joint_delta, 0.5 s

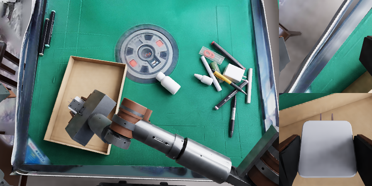R joints -37 106 35 -54 27 55 12, 451 201 76, 37 55 -75, 83 -55 0, 49. L joints -115 -107 73 -118 24 120 -26, 460 451 92, 26 1 -96, 63 -76 17, 72. Camera 337 -16 758, 24 4 -97, 3 -100 -3

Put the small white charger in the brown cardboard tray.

R487506497525491472494457 L503499500499500497500500
